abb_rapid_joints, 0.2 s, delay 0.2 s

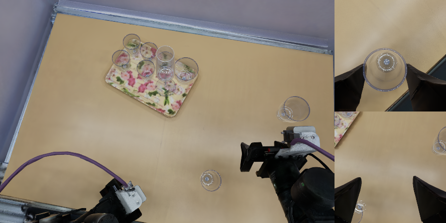R joints 11 58 49 -20 -1 0, 324 -240 208, 84 17 -52, 20 -98 -1, 83. L joints -69 57 27 -20 -17 -16, 128 87 69, 49 -48 -73, -71 -71 -1, 63. Camera 234 -11 757, 24 4 -97, 16 -99 0
T_ROB_R: MoveAbsJ [10.6,58.5,49.0,-20.4,-1.0,0.1], vmax, fine, tool0;
T_ROB_R: g_MoveTo 83.0;
T_ROB_L: MoveAbsJ [-69.1,56.7,27.5,-19.6,-16.9,-15.9], vmax, fine, tool0;
T_ROB_L: g_MoveTo 62.6;

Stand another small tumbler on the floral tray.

T_ROB_R: g_MoveTo 82.9;
T_ROB_L: MoveAbsJ [-60.9,55.4,46.5,-38.2,-14.4,-13.2], vmax, fine, tool0;
T_ROB_L: g_MoveTo 44.8;
